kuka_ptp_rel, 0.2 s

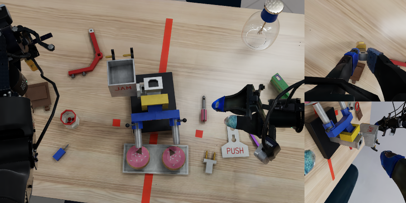R joints 46 52 -66 55 -42 -23 77, 290 -142 184, 1 91 -42, 2 42 91, 90. L joints -43 -19 -6 46 -11 15 64, 411 335 120, 35 23 -91, 55 -84 0, 12. Camera 60 -25 895, 32 4 -95, 12 -99 0

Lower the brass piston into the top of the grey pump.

R: GRIP(91.1)
L: PTP_REL {A1 -0.49, A2 0.39, A3 0.95, A4 1.01, A5 -0.33, A6 -1.88, A7 1.63}
L: GRIP(0.0)
